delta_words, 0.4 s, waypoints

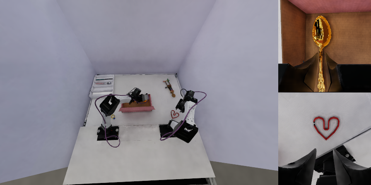R 396 824 332, 15 96 22, 81 1 -58, 36. L 41 922 486, 66 71 26, 11 25 -96, 14. Camera 957, 1 84 54, 100 -1 0

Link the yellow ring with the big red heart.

R down 14 near 3 tipaway 4 tipright 3 open 1 L left 37 up 58 near 9 tipnear 2 ccw 5 close 1
